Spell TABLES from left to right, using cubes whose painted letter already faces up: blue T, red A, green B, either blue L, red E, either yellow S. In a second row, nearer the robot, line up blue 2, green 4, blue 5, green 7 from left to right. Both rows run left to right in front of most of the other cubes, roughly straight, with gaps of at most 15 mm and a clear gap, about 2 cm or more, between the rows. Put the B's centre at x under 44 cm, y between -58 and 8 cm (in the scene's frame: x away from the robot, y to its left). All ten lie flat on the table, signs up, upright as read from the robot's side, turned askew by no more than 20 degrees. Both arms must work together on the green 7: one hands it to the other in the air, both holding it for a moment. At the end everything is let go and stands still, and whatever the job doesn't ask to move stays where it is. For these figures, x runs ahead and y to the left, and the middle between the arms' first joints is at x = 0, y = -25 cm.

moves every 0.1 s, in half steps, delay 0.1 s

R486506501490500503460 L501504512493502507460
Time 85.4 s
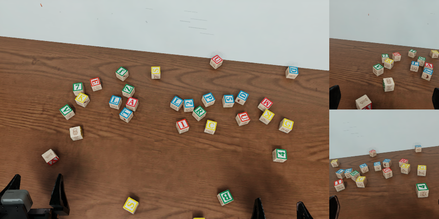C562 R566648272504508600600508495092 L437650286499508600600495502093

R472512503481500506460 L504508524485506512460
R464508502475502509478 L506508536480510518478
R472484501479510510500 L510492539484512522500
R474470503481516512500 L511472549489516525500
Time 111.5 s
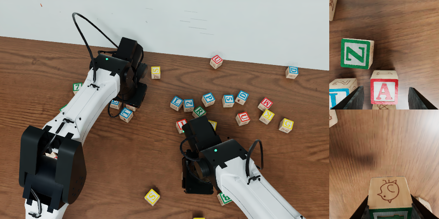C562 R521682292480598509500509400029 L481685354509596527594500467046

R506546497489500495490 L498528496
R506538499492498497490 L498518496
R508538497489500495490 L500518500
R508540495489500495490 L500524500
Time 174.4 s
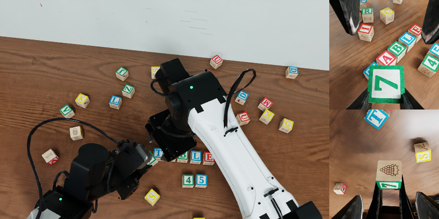C562 R501656303465593490557512419050 L495669299567554550560500420029

L500492502
L502492502
L502492502
L502492500
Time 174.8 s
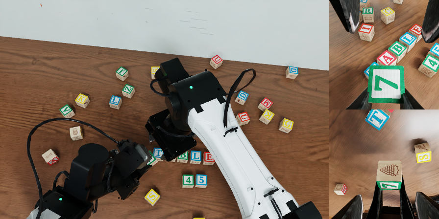C562 R501656303466594491557513419050 L495669299567555550560500420029

L502492502
L502494502
L500498500
hold
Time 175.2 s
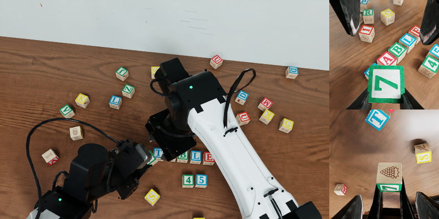C562 R501656303466594491557513419050 L495668299568554550560500420029

R496518496496498498500
R491534495494496497500
R491540495491496495500
R491538493491496495500
R493532495494496497500
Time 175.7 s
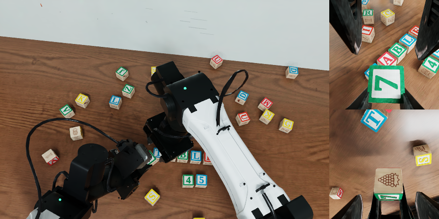C562 R500660302468594487558509419050 L495668299568554550560500420029

R496524496496496498500
R496520496
R496518496498496498500
R495520494496496498500
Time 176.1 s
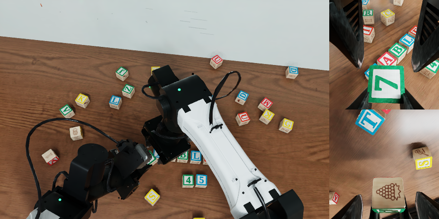C562 R499663302469594485559506419050 L495668299568554550560500420029

R495524494496496498500
R498524496496496498500
R498516496
R498512496
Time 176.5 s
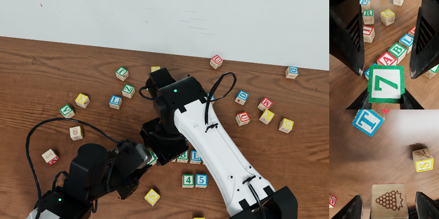C562 R499666302470594483559504419050 L495668299568554550560500420029

R500508496
R500506498
R500506498
R500506498
R502506496
R502506496
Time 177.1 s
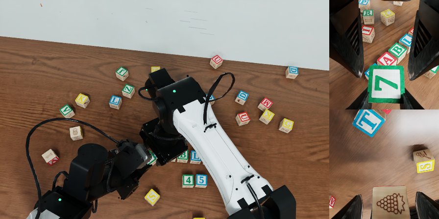C562 R498666302470594483560504420050 L495668299568554550560500420029

R501506494
R502502496
hold
hold
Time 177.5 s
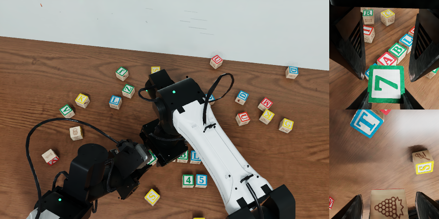C562 R498667301471594482560504420050 L495668299568554550560500420029

hold
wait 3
R500498500500500500469
R500498500500500500469
R500498500500500500486
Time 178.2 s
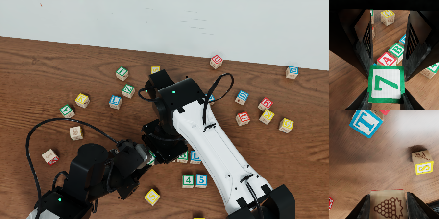C562 R498667301471594482560503420032 L495668299568554550560500420029

R500498500500500500491
R500498502500500500491
R498498502500500500491
hold
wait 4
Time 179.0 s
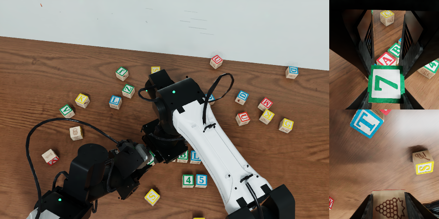C562 R498667301471594482560503420029 L495668299568554550560500420029

hold
hold
L500500502500500500520
L500500502500500500520
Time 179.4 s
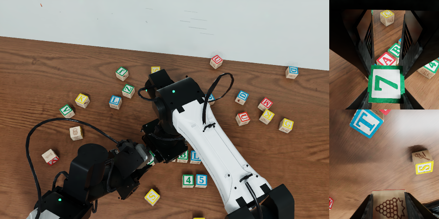C562 R498667301471594481560503420029 L495668299568554550560500420032

L500500500500500500513
hold
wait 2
R502500500 L487490491496498500500
R502498500 L474480481494494503500
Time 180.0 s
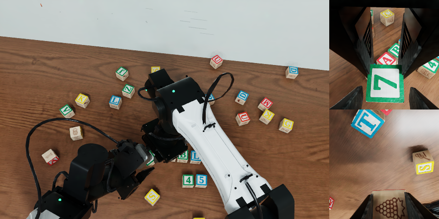C562 R498667302471594482560503420029 L495668299568554550560500420048

R504490502 L457462470494490503500
R506482503 L444452468494488501500
R520480502502508502490 L471470507496496502500
R534482500502516502490 L503488550498508504500
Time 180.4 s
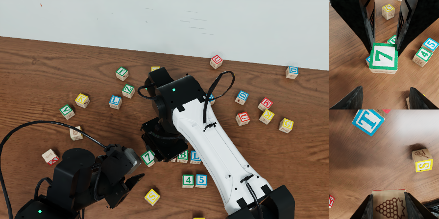C562 R498666302471594482561504421029 L489662294565557550563497422048

R544482494502518502490 L521504566497516506500
R557472492504526504490 L529514567497520508500
R563466491509530505490 L539516566499524506500
R569470485505532506490 L543520570499524506500
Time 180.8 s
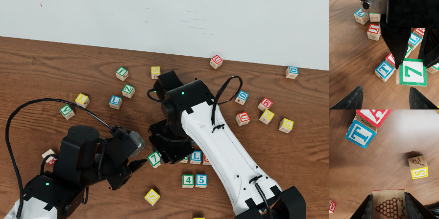C562 R503668301470594484556504417029 L492662304566560545558498419048

R568484479503532506490 L543524570499526506500
R566496477503532506490 L543524570500526504500
R566500475501532506490 L546524572500526504500
R548494477499526506490 L533520551500520502500
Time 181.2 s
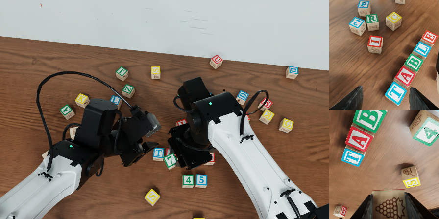C562 R514669300467594492544508411029 L499666316569563536548499412048

R548494477501526508490 L533518551500520502500
R552496477501526510490 L538520556498522502500
R561498472501530510490 L545524570498524502500
R548494477501526510490 L535524551500520502500
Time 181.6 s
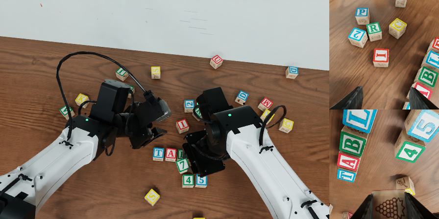C562 R522671298465594496534509406029 L505668326571564529539499408048

R546494475501524510490 L537518550500520500500
R549494473501526512490 L542514556500522500500
R559496470499530514490 L549514569500526498500
R544492475499524512490 L537518546500520498500
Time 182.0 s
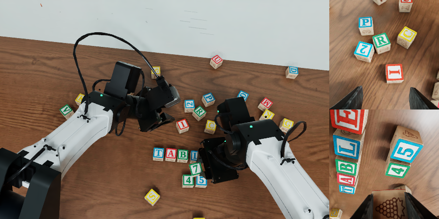C562 R530673295462593501523511403029 L511670336572565522530499405048

R538496478501522512490 L535524543502520498500
R536502478501522514490 L534524539498520498500
R540504474499524514490 L535526543500518498500
R534502476499522512490 L530528533500516498500
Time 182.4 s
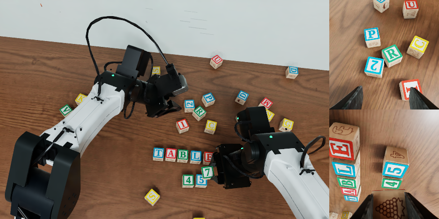C562 R537675294460591506513512402029 L516671345574565516522500402048

R522502482501520512490 L523532524498514498500
R514502484501518512490 L518532518498514496500
R512502483499518510490 L515536511498512496500
R508500483499516510490 L513536507496510498500
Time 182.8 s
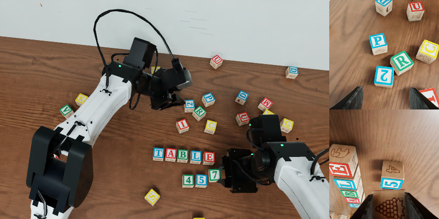C562 R541678293458590509505513401029 L519673350575565513516501401048

R509498485501514510490 L513536505496508498500
R509498485501514510490 L511534507496508498500
R509500485501514510490 L511534505496508498500
R507498485501514508490 L508534503494508499500
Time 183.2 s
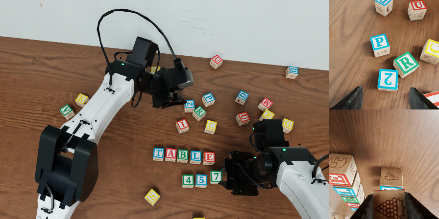C562 R543681292457589511500513401029 L521675352576564511513501401048

R505492485501512508490 L506530499494506499500
R503488488501510508490 L506526495496504498500
R503486490501508508490 L505524493496504498500
R501486490501508506490 L503524494494504499500
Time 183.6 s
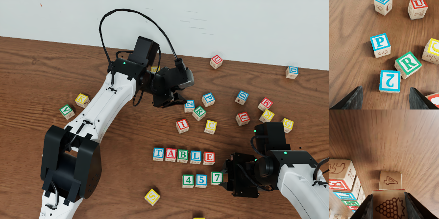C562 R543681292456589512498512401029 L521676352576564509511501401048

R501488490501506506490 L503524494494502499500
R499490492501506506490 L503522494
R499494494 L502516496
R500498496 L500512498
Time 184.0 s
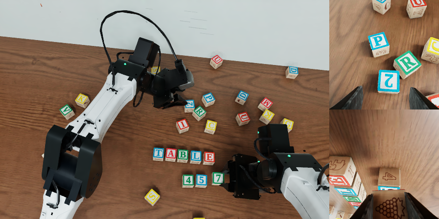C562 R544680291455588514495513401029 L521677352577564508510500401048

L500512498
L500508498
hold
hold
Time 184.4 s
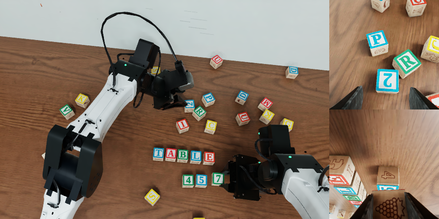C562 R543680290454588514494513401029 L522679352577564507510499400048

hold
hold
hold
hold
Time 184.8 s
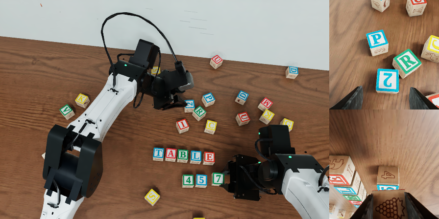C562 R543680290454588514494513401029 L521679352577564507510499400048

hold
L500496502
L500494502
L500494502
R502506502 L516500502506504497500
R502510504 L535504504512506497500
R502526502494500499490 L530520501508506497500
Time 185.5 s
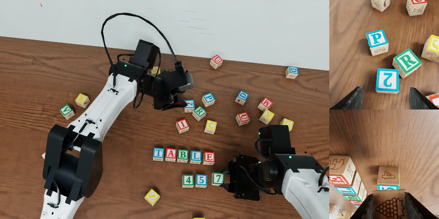C562 R544680291454588514494513401029 L522679352577563508510500400048

R500540500490500499490 L521540490498506502500
R500542498488500499490 L509544489494504503500
R499548494486498499490 L501546494494502503500
R499544494488498499490 L502538496
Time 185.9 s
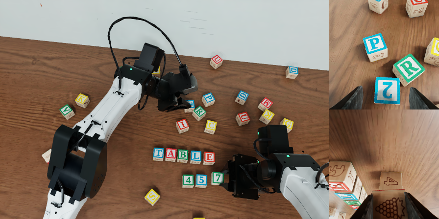C562 R544682291454588513494512401029 L525682352578563507508501400048

R500544496488498499490 L502538496496502502500
R500542496488498499490 L499542492492502505500
R500534496490498499490 L499538492494502505500
R500532498492498499490 L502530496
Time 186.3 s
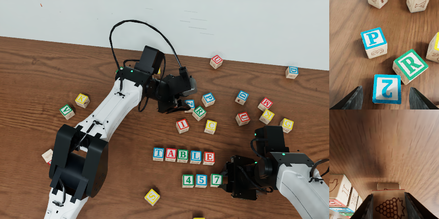C562 R544686291454588510494508401029 L525686352577563506508500400048

R500532498494498499490 L506522501
R500534498492498499490 L508524503502502500500
R499534494490498499490 L508524503
R499530494492498499490 L506516503
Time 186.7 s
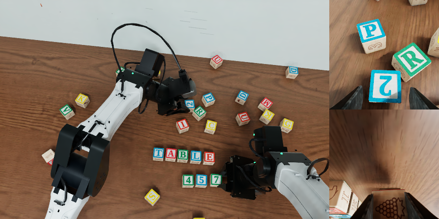C562 R544688291454588509494507400029 L525689352577564505508499400048

R500524496494498499490 L506512499
R500520496494498499490 L506512499
R499520494494498499490 L506512499
R499520494494498499490 L506512499
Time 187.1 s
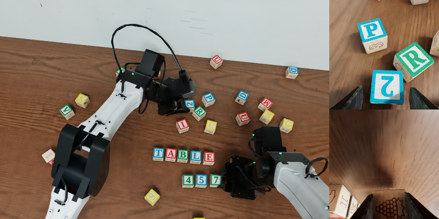C562 R544689291454588509494507400029 L525689352577564506508499400048

R500516496 L506508499
R500510498 L506500501
R498504500 L504492504
L503490506
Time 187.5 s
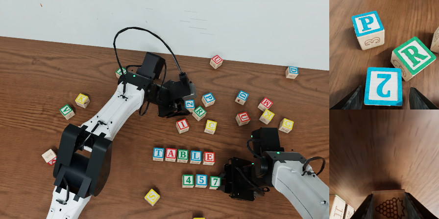C562 R544692290454588506494504400029 L525692351577564504508498400048

L500492504
L500494502
hold
hold
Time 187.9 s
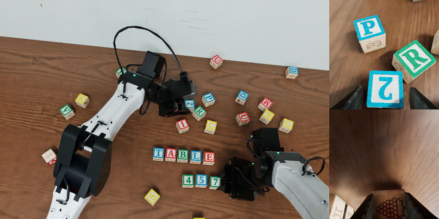C562 R544692290454589506494504400029 L526691351577564505507499400048

hold
R502500502500500500521 L500498502502500500471
R500500502500500500521 L500498500502500500471
R500498502500500500514 L500498500500500500486
L498500498498500500490
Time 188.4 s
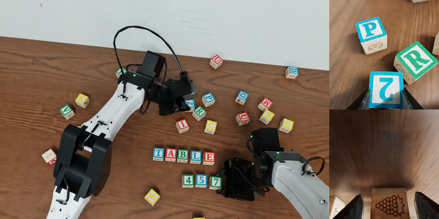C562 R544692290454589506494504400049 L526691352577563506507500400029

L498500498498500500490
L498500498498500500490
R500474502506500501500
R500450504510500501500
R499422506518500500500 L502474504506500497490
R497400512526500499500 L505450510510500497490
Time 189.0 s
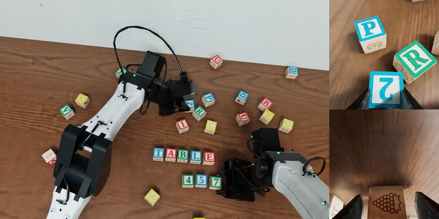C562 R544690290454589506494504400049 L526691352577564505507500400029

R497400514530500499500 L503424510514500495490
R499410510528500499500 L505396510517500494490
R486434503521488492500 L505378510519500492490
R472450497518476482500 L503372508519500492490
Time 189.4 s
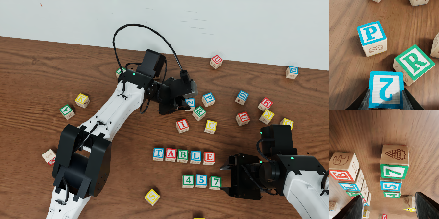C562 R544677291455588517495516401049 L526687352577563506507502400029

R457464494518468478500 L478402486516502494490
R451466495518468476500 L456432462510504497490
R458468498516472478500 L445456449506504499490
R451470497516474478500 L433466451504504500490
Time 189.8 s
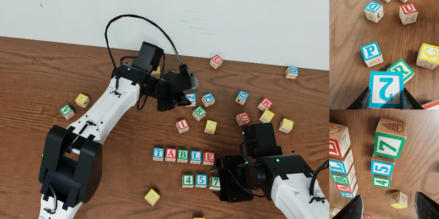C562 R536675288460591513513520403049 L524676348578562508505506400029

R445472496516474480500 L425472451506504499490
R437474492514474480500 L424472447506504497490
R433476493514474480500 L426468445508506497490
R429480491512474481500 L430468443508506497490
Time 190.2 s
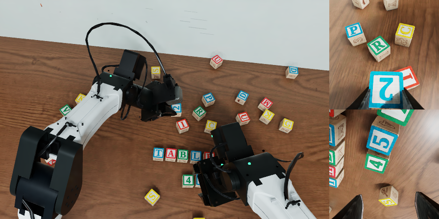C562 R525673286467594511531522408049 L512676339577563505503504400029

R429488489510476481500 L430470443510508497490
R433502491506478479500 L430474441508508497490
R437508490504480479500 L428476441508508497490
R437510492504480479500 L429480437506508499490
